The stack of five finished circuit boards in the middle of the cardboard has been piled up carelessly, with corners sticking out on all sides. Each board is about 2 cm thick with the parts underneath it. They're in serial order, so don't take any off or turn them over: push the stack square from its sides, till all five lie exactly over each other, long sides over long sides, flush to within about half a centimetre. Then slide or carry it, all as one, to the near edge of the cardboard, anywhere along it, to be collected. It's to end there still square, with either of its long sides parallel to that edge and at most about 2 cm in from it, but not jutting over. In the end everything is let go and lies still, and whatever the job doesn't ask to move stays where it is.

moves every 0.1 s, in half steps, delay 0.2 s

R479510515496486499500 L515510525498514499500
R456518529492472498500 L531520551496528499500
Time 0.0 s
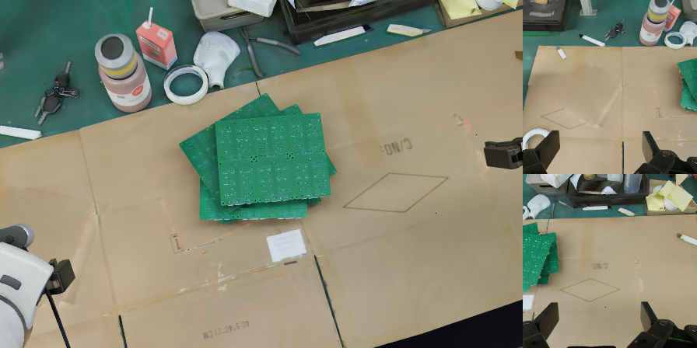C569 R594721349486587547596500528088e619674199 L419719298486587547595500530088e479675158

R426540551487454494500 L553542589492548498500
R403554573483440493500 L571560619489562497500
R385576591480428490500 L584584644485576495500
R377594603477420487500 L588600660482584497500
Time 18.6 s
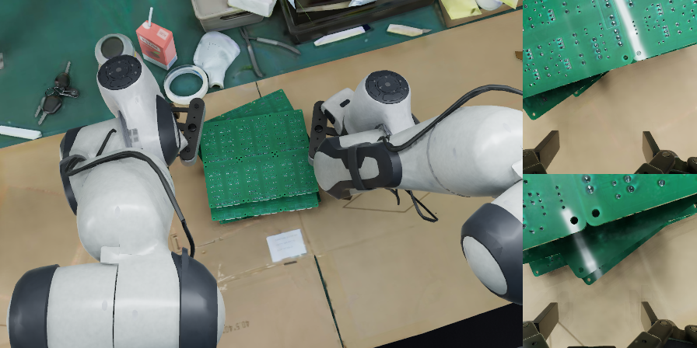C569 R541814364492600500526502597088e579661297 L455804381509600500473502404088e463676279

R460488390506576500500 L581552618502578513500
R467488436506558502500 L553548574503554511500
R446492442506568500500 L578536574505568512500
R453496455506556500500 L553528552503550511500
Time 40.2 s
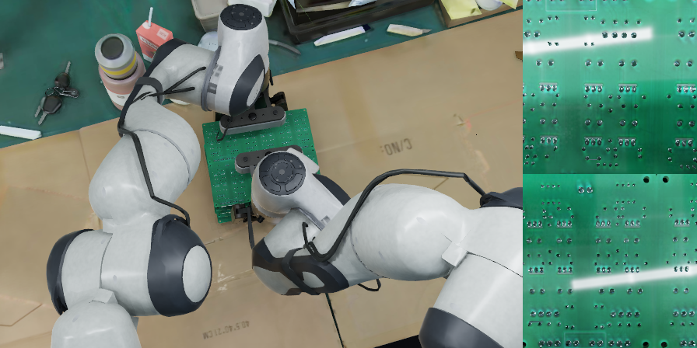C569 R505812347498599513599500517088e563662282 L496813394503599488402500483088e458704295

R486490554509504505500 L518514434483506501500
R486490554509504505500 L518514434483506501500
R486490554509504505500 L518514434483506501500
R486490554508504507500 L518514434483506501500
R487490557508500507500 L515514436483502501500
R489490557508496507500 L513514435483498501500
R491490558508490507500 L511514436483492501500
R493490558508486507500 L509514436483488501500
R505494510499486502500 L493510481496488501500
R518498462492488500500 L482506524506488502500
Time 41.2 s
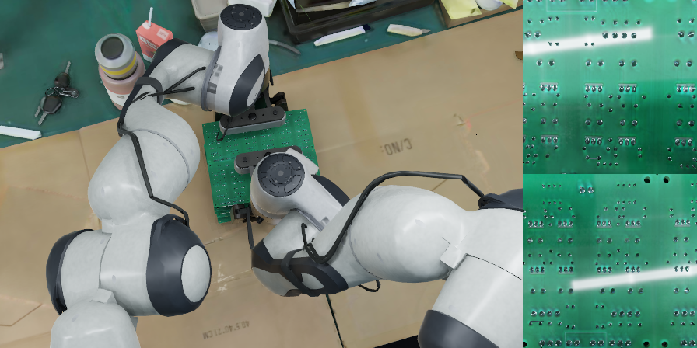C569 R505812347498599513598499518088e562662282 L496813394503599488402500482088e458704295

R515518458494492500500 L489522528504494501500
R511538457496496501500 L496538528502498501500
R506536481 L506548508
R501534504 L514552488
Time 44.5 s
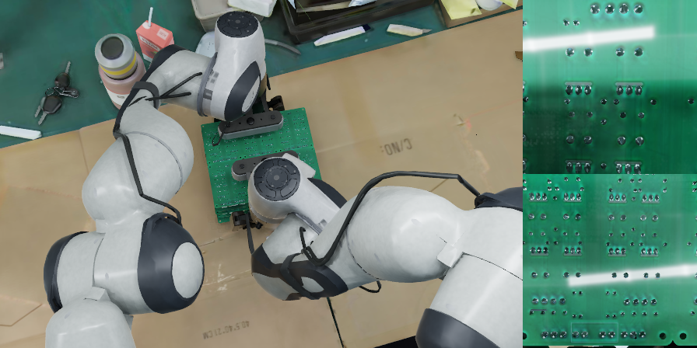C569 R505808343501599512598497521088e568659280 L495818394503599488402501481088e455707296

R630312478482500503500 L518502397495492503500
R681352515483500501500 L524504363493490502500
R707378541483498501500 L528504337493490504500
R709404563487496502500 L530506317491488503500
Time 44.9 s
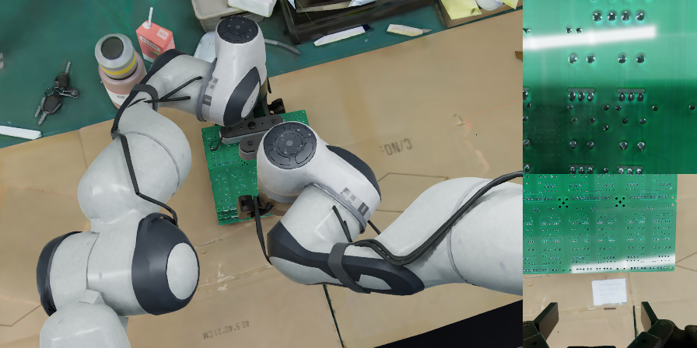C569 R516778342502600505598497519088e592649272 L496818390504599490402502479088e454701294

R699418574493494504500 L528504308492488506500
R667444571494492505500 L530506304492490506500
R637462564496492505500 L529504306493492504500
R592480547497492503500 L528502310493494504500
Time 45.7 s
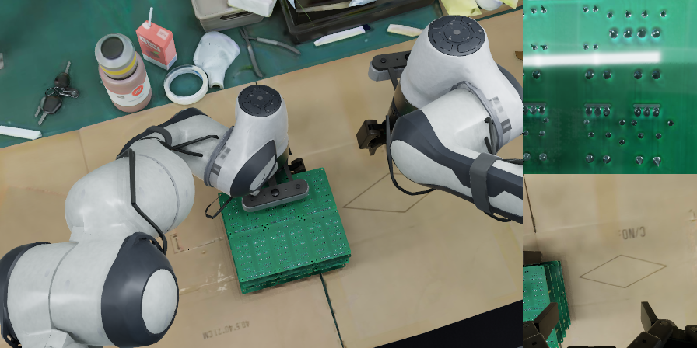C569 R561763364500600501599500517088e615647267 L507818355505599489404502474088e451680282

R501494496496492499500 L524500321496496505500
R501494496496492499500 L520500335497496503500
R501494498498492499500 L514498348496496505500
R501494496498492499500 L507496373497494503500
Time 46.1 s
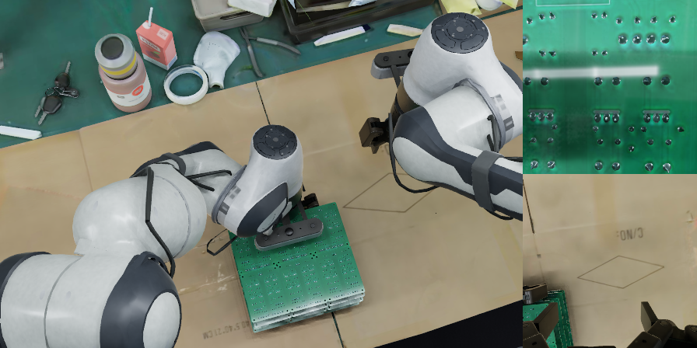C569 R561763364500600501599500517088e615647267 L513818337505599488403501474088e453673277

R501494496498492499500 L501494394497494503500
R501494496498492499500 L495496419497494503500
R499494496498492499500 L492496437497494503500
R499494496498492499500 L491498447497494503500
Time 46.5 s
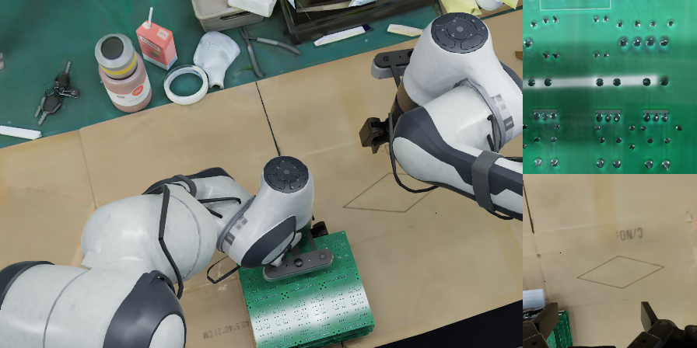C569 R561763364500600501599499517088e615647267 L515818326504599488403501474088e455669273

R499494496498494501500 L492498452498494501500
R499494496498494499500 L494498452498494501500
R499494496498494499500 L494498452498494501500
R499494496 L494498452497494503500
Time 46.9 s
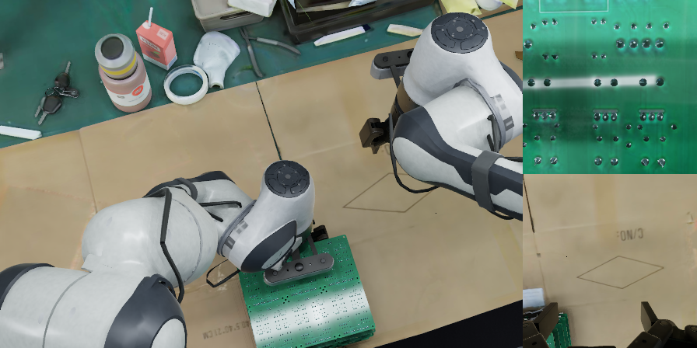C569 R561763364500600501598499518088e615647267 L515818325504599488403501474088e455668272

R499494498 L494498452497494503500
R499494498 L494498452497494503500
R499494496 L494498452497494503500
R499494496 L494498452497494503500
R499494496 L494498452497494503500
R499494496 L494498452497494503500
R499494496 L494498452497494503500
R501496498 L494498452497494503500
L494498452497494503500
L494498452497494503500
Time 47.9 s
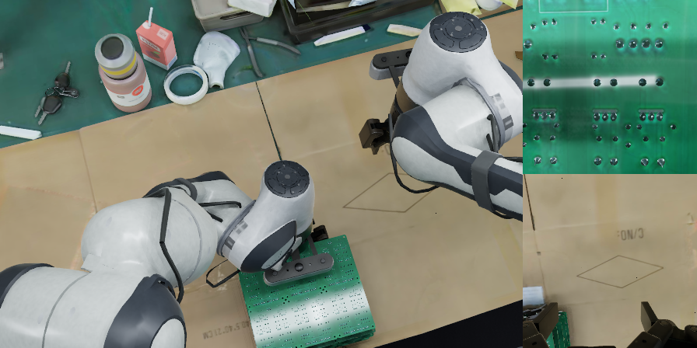C569 R561762363501600500598499521088e615647267 L515818325504599488403501474088e455668272

L494498452497494503500
L494498452497494503500
L494498452497494503500
L494498452497494503500
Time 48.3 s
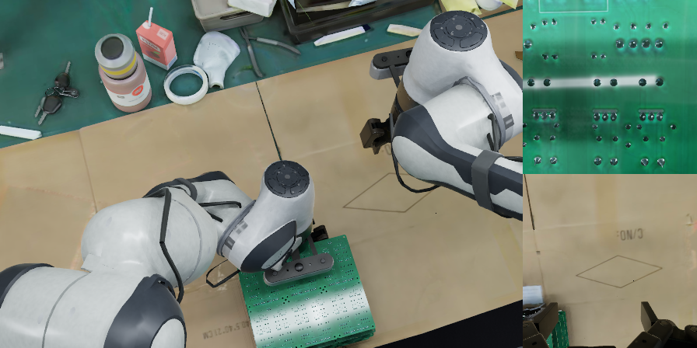C569 R561762363501600500598499521088e615647266 L515818325504599488403501474088e455668272

L492498450497492503500
L493498446497490503500
L493498441497490503500
L493496439497488503500
L494496438498488501500
L494496436498488501500
L494498438498488501500
L494498442498490501500
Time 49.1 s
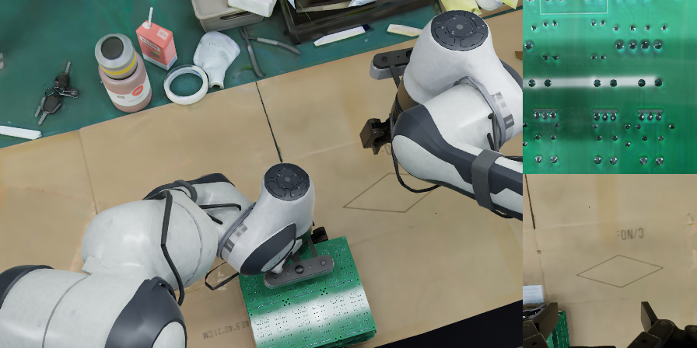C569 R561762363501600500598499521088e615647266 L515817324504599488404501473088e455667271

L496498444497492503500
L495498446495492503500
L497500449496492501500
L497500449496492501500
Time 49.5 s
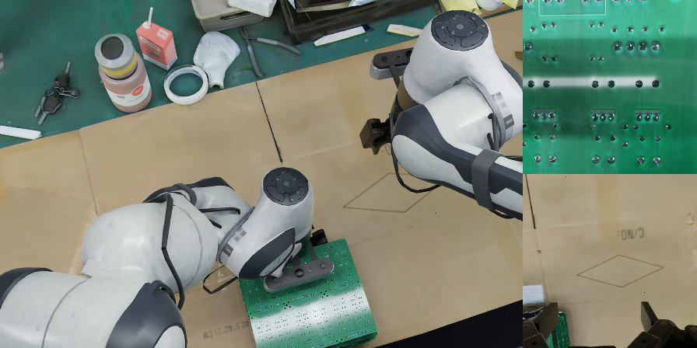C569 R561762363501600500598499521088e615647266 L514817323504599489404501472088e455666270

L497500449496492501500
L497500449496492501500
L491496468499492502500
L483494488501490502500
L486486512507496504500
L491478537513500506500
L492470535517500507500
L492466520520500508500
L492474500517498507500
L491480487515496507500
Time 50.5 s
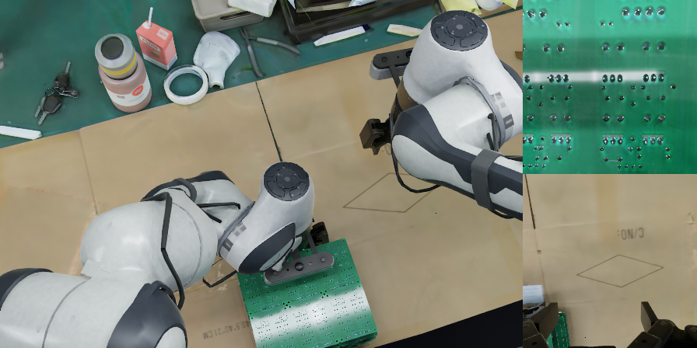C569 R561762363501600500598499521088e615647266 L514815328503600494404501473088e456666270

L489488482511496505500
L487492481507496504500
L486496483507494504500
L486496485505494504500
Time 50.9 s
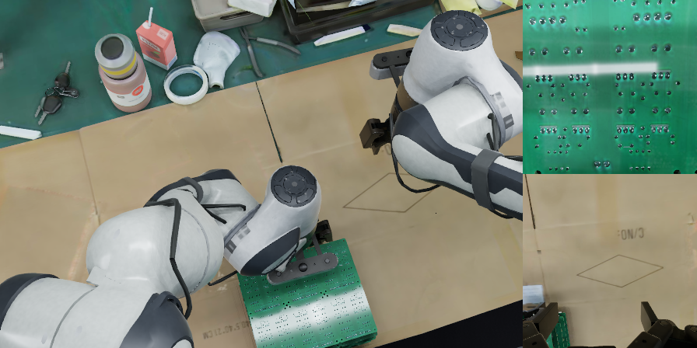C569 R561762363501600500598499521088e615647266 L515813328502600497403501474088e457664268

L486496485505494504500
L488496486505496504500
L488496486505496504500
L488496486505496504500
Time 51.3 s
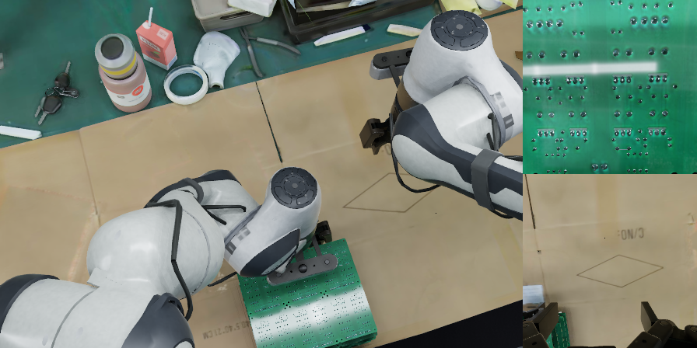C569 R561762363501600500598499521088e615647266 L515813328502600498403501474088e458664267

L488496486505494504500
L488496486505494504500
L489494486505496504500
L491494489504496501500
L490494491
L490496491
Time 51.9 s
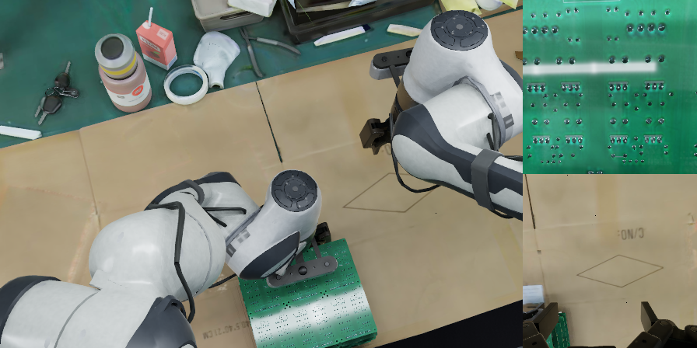C569 R561762363501600500598499521088e615647266 L515813328501600498404500473088e458663267

L490496491
L492496491
L492496491
L492496491
L494496492
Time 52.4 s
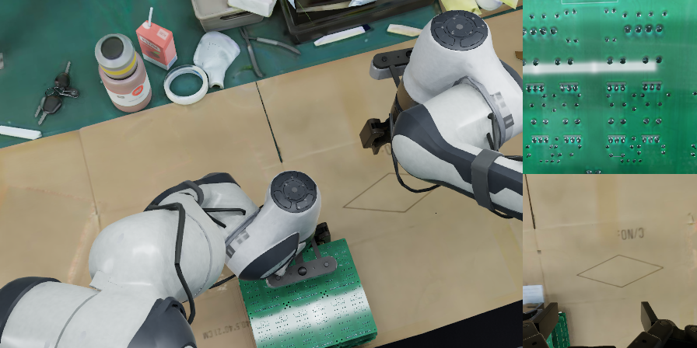C569 R561762363501600500598499521088e615647266 L514813328501600499404501473088e458663266

L496496493
L495498494
L497498495
hold
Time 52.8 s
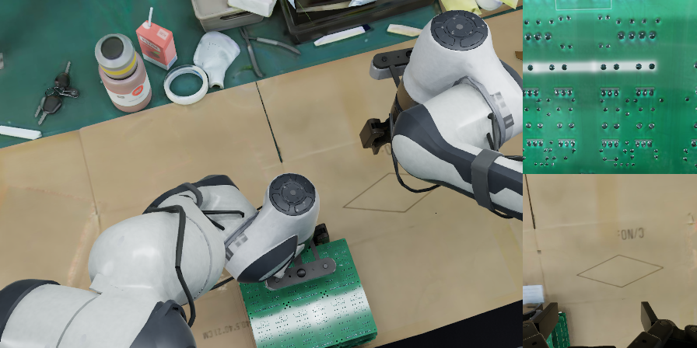C569 R561762363501600500598499521088e615647266 L514812327501600499404501472088e459662266

hold
hold
hold
hold
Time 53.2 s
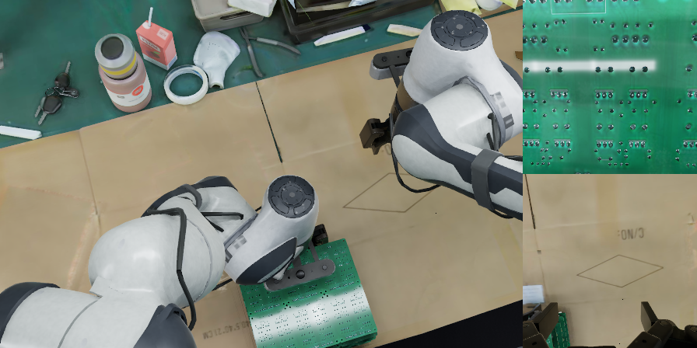C569 R561762363501600500598499521088e615647266 L513812327501600500404501472088e459662265

L504502495
L505502491
L505502489
L506502487
L504500487
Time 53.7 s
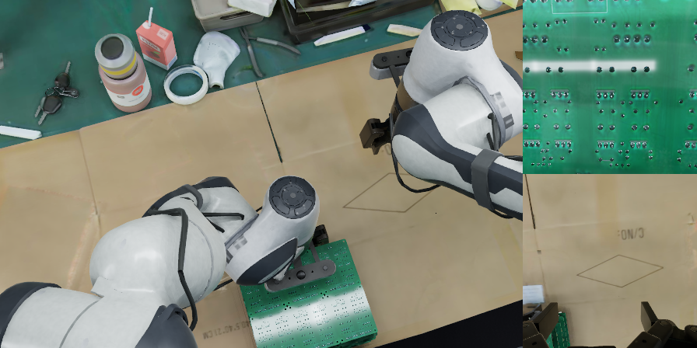C569 R561762363501600500598499521088e615647266 L514812326501600500404501472088e459662265

L505500485
L503500489
L503500490
L500500492
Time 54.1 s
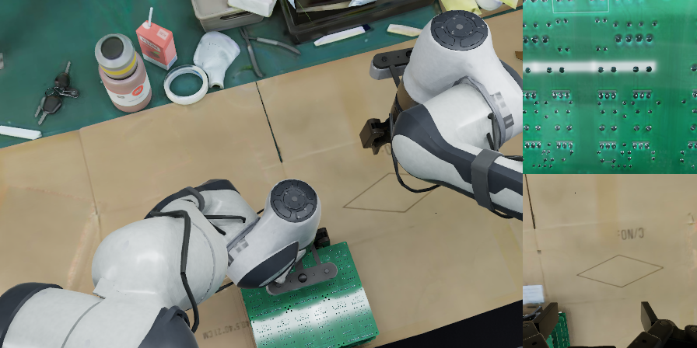C569 R561762363501600500598499521088e615647266 L514812325501600500404501471088e459662264

L502502492
L502502492
L502502492
L502502492
L502502492
L496494513
L490488534
L484450554494500500500
L479412571488502498500
L476368574486504498500
L477338568487504496500
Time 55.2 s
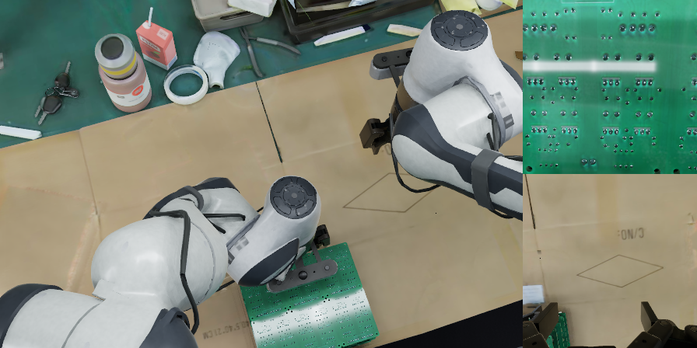C569 R561762363501600500598499521088e615647266 L513809328501600498405500470088e459660262

L480342552490504497500
L485354537495506496500
L490392526497506497500
L492422519497506497500
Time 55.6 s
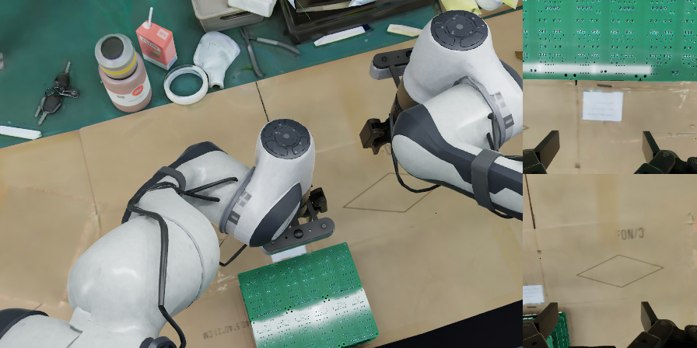C569 R561762363501600500598499521088e615647266 L511787337501600494405499469088e458656255

L494454513495506496500
L494472513495504494500
L496482513493504494500
L496486513494504492500
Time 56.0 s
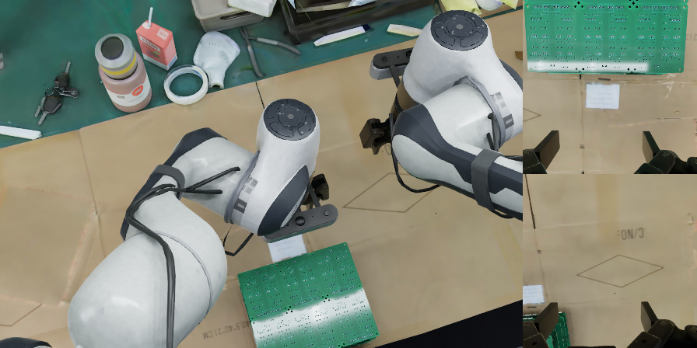C569 R561762363501600500598499521088e615647266 L511779337500600495405498470088e460653249

L496486513494504492500
L498486514496506493500
L498486514495506494500
L498486514495506494500
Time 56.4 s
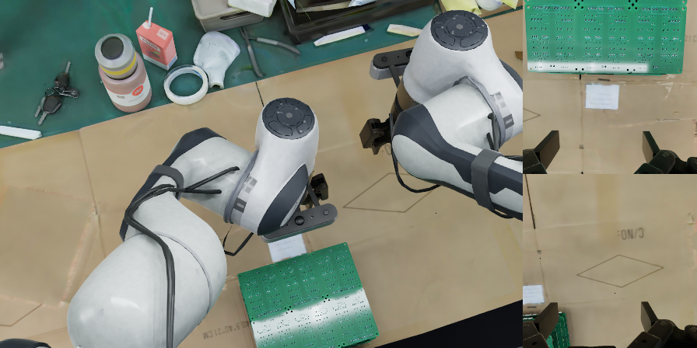C569 R561762363501600500598499521088e615647266 L510779337500600494405498470088e460653249

L498486514495506494500
L498486514495504494500
L498486514495504494500
L498486514495504494500
L498486514495504494500
L498486514495504494500
L498486514495504494500
L500492513497504495500
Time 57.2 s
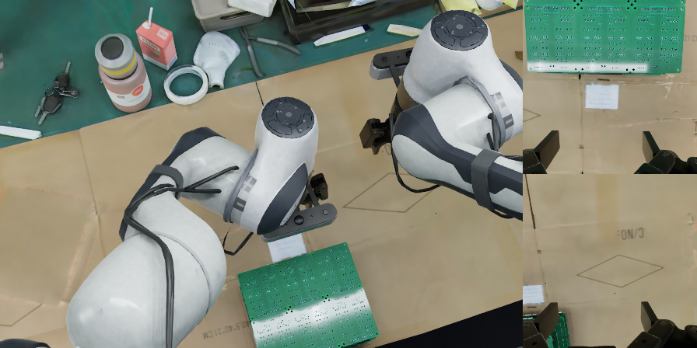C569 R561762363501600500598499521088e615647266 L510778337500600494405498470088e460653249

L504498507497502495500
L508504502
L508506500
L508506502
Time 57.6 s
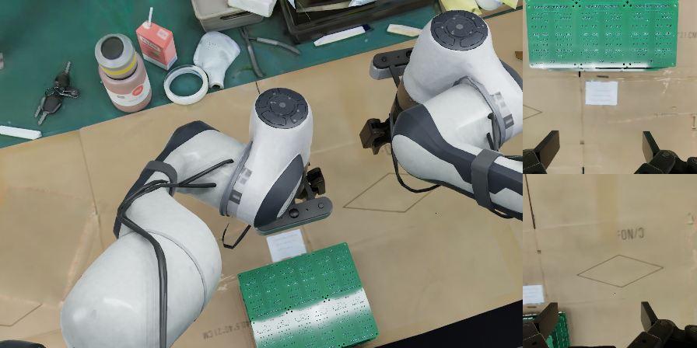C569 R561762363501600500598499521088e615647266 L509777339501600493404499471088e460653249

L506506502
L506506502
L506506502
L506506502
L506506502
L506506502
L505504504
L505502504
L503500503
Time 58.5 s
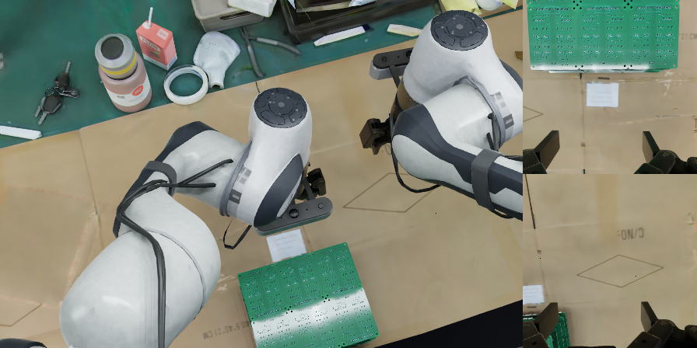C569 R561762363501600500598499521088e615647266 L510777338502600492404500472088e459653249

hold
hold
hold
hold
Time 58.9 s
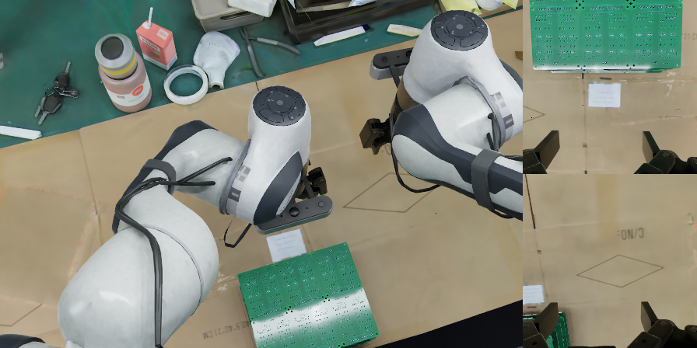C569 R561762363501600500598499521088e615647266 L510777339503600492404500472088e459653250

hold
hold
hold
hold
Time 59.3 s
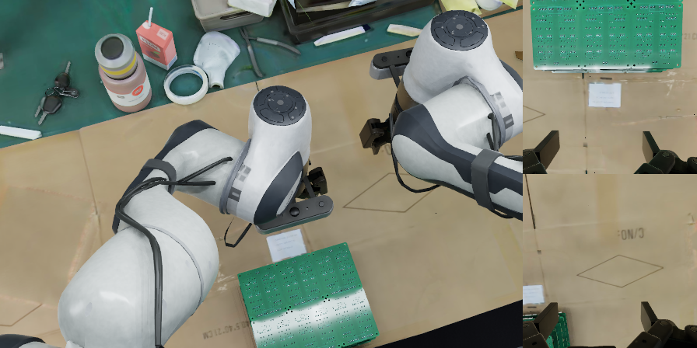C569 R561762363501600500598499521088e615647266 L510777339503600492404500472088e459653250

done
